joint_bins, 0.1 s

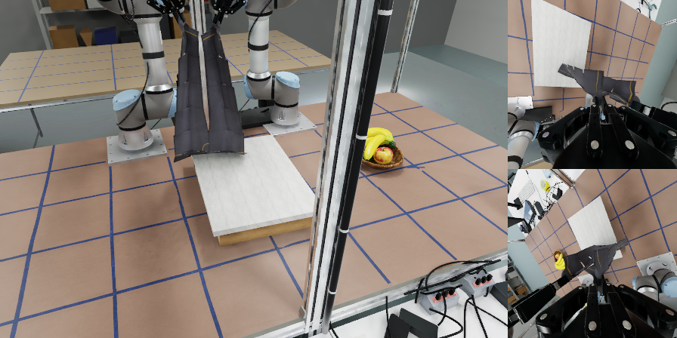R joints 86 -100 61 -52 -66 20, 359 -163 606, 2 40 -92, -41 -83 -37, 12. L joints -115 -97 -50 -115 68 -34, 377 -53 597, -2 -40 -92, 14 -91 39, 11. Camera 1498 -334 815, -78 28 -55, 34 94 0

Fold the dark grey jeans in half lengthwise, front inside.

125 129 126 132 130 118 1 127 127 130 129 126 129 0
